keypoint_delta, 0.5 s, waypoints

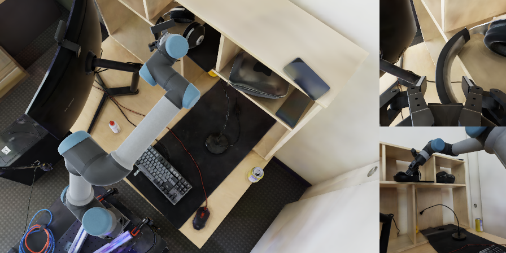R -118 1108 749, -27 77 58, 91 1 41, 55. Camera 1644, 0 95 32, 100 0 0

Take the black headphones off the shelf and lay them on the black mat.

R485526520539500517466498484
